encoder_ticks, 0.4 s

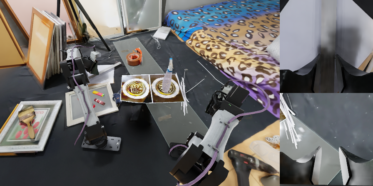R joints -37 42 34 -40 -10 -10, 185 -339 129, 64 -26 -72, -38 -93 0, 33. L joints 28 145 130 -63 41 65, 498 403 43, 44 -50 -74, -68 -73 9, 27. Camera -194 10 722, 61 6 -79, 10 -100 0
1632,2522,2440,1597,1934,1929,33,2372,3701,3531,1328,2509,2788,27

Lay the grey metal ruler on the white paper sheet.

1632,2522,2440,1597,1935,1929,33,2380,3740,3577,1362,2518,2805,0
